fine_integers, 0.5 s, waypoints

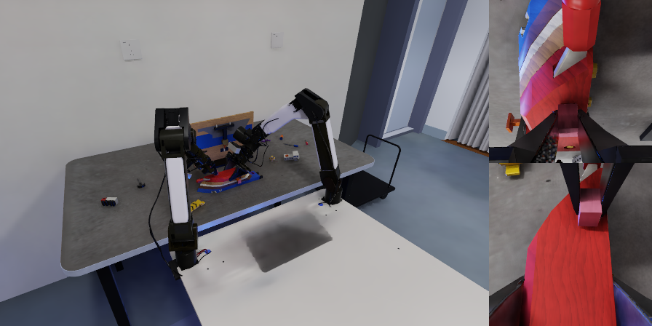R 304 6 48, 0 70 -71, 100 0 0, 54. L 316 59 77, 1 -59 -80, 100 0 1, 13. Camera -577 430 666, 75 -43 -49, -50 -87 0
30374,623,4832,-17594,-17678,-7258,5392,31628,5944,7695,18545,18522,-6034,1268

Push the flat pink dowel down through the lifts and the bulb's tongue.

30184,946,4903,-17378,-17764,-7254,1330,31602,6280,8495,18562,18382,-6071,2524
